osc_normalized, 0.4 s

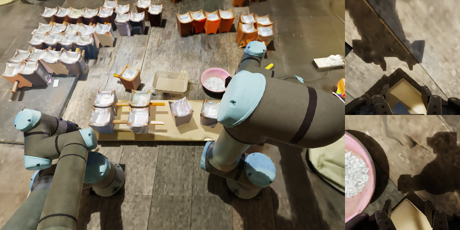R 406 -297 80, -3 2 -100, -71 -70 0, 55. L 179 412 77, 23 -23 -95, 71 71 0, 55. Camera -185 -5 937, 49 2 -87, 2 -100 -1

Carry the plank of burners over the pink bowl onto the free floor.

[-0.006, 0.005, -0.021, 0.000, 0.000, 0.000, -0.26, 0.002, -0.006, -0.023, 0.000, 0.000, 0.000, -0.26]
